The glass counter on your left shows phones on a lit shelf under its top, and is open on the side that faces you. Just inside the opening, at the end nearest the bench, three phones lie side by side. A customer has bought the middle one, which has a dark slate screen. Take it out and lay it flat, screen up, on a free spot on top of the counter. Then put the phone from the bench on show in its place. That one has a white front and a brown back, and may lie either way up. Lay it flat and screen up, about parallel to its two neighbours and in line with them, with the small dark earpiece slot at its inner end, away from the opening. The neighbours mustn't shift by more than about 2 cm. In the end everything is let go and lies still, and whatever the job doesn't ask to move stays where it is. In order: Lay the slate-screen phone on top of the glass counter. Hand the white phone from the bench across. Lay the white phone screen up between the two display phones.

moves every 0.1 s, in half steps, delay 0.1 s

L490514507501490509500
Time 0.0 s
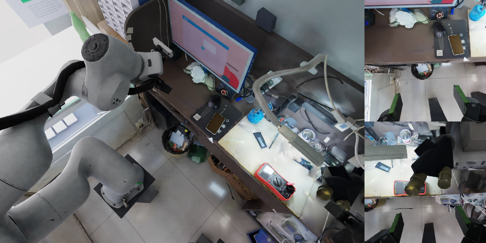C565 R616650245532588536575500434088e507607141 L478651361531588535576499435088e396606236

L479526515505480516500
L466544527508470529500
L460550534510464535500
L454558536510460537500
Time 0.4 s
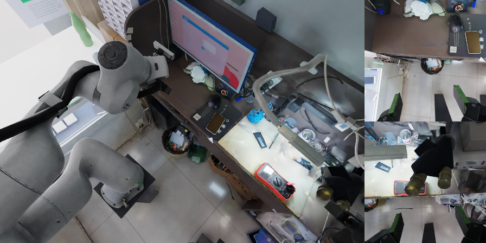C565 R616650245532588536575500434088e507607141 L471659366507590543586516452088e407602235

L454556538510458537500
L443560541510458537500
L441562545511458536500
L433568551509456533500
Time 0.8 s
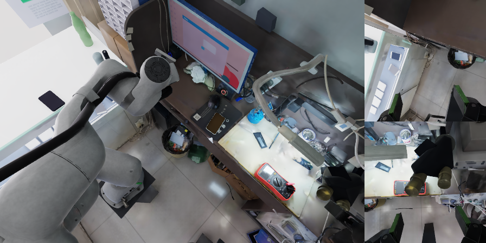C565 R616650245532588536575500434088e507607141 L459673373469584545589542482088e428594240

L426572554509456533500
L420572560509462526500
L419572562509468519500
L410570560505472511500
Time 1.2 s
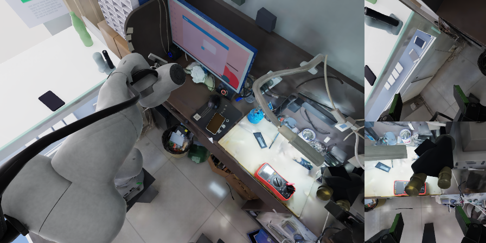C565 R616650245532588536575500434088e507607141 L442688384442573536581558511088e446586260

L412570559505476506500
L418574557508480501500
L423578551512480499500
L436580544515482497500
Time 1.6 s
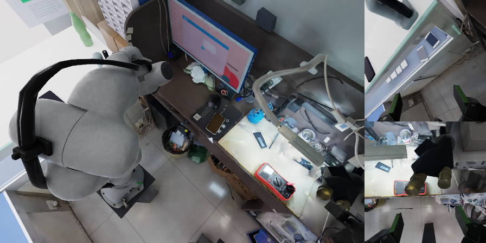C565 R616650245532588536575500434088e507607141 L423704395435571528576559528088e445582287

L442578542515484494500
L447580536518484494500
L450584534520484493500
L456592532521484492500
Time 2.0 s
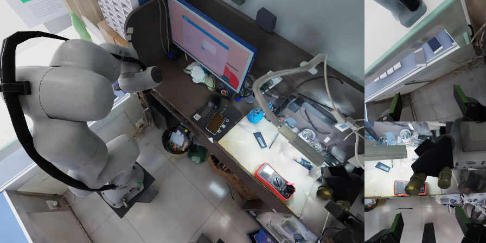C565 R616650245532588536575500434088e507607141 L412722402435571529574550545088e428586311

L455596530525484490500
L460600527527484490500
L464600526529484489500
L464604526532484489500
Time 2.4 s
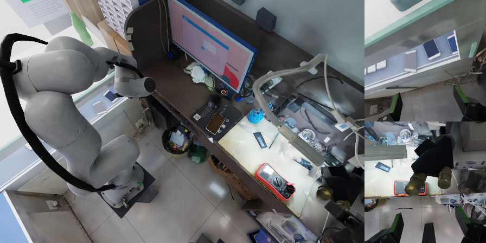C565 R616650245532588536575500434088e507607141 L403742406437570533570534563088e411598330

L462610525532484489500
L458614528532484489500
L457612533532486489500
L451604538529488492500
